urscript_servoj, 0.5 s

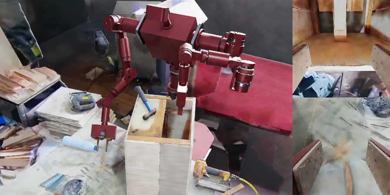R joints 146 -110 -64 -58 11 37 -56, 543 -163 106, 68 28 -68, 37 -93 0, 42. L joints -51 67 0 -93 -105 95 0, 428 261 475, 1 -1 -100, -94 -33 -1, 65. Camera 1680 739 1450, -73 -39 -56, -47 88 0
servoj([2.5565, -1.9223, -1.1197, -1.0072, 0.1903, 0.6543, -0.9695]) # right
rq_move(109) # right
servoj([-0.8818, 1.1699, -0.0067, -1.6165, -1.8294, 1.6644, 0.0032]) # left
rq_move(33) # left

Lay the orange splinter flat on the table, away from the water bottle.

servoj([2.5964, -1.9030, -1.0979, -0.9319, 0.1163, 0.6767, -0.9348]) # right
rq_move(101) # right
rq_move(38) # left
